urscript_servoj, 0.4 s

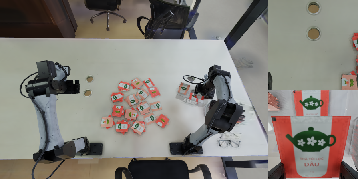R joints -19 103 86 -74 0 3, 308 -416 119, -1 1 -100, -38 -92 -1, 63. L joints 13 76 98 -83 5 10, 273 356 304, 48 1 -88, 2 -100 0, 98. Camera -88 38 969, 46 -3 -89, -1 -100 2
servoj([-0.3387, 1.7896, 1.5017, -1.2970, -0.0030, 0.0595]) # right
rq_move(91) # right
servoj([0.2210, 1.3280, 1.7067, -1.4573, 0.0951, 0.1800]) # left
rq_move(0) # left

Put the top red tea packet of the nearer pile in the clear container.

servoj([-0.3423, 1.9009, 1.3941, -1.0767, -0.0061, 0.0440]) # right
rq_move(101) # right
